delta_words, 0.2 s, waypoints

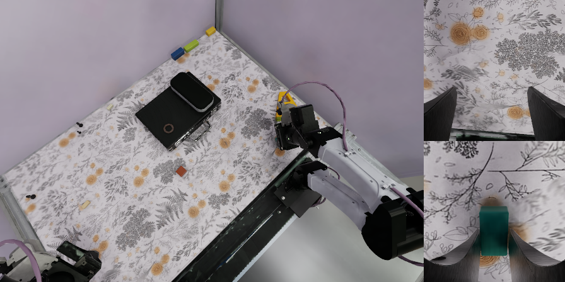R 275 748 240, -12 91 41, 96 1 28, 25. L -331 567 -143, -41 84 36, 68 1 74, 70. Camera 765, 0 95 31, 100 0 0

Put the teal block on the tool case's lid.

R left 40 up 60 away 10 tipaway 0 close 25 L down 1 tipaway 0 open 1
